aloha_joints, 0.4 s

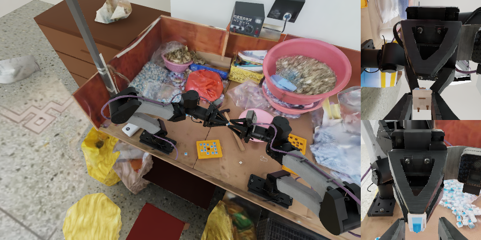R joints 40 50 19 23 -50 -5, 125 -25 242, 0 100 -9, 100 0 -1, 25. L joints -47 58 16 40 44 -90, 121 4 240, 0 -100 -2, 2 -2 100, 13. Camera -353 0 928, 49 23 -84, 43 -90 0
[-0.814, 1.004, 0.282, 0.693, 0.762, -1.564, 0.15, 0.702, 0.881, 0.330, 0.408, -0.865, -0.094, 0.28]

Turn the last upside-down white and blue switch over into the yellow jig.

[-0.814, 1.009, 0.282, 0.713, 0.761, -1.566, 0.00, 0.711, 0.883, 0.334, 0.409, -0.856, -0.094, 0.28]
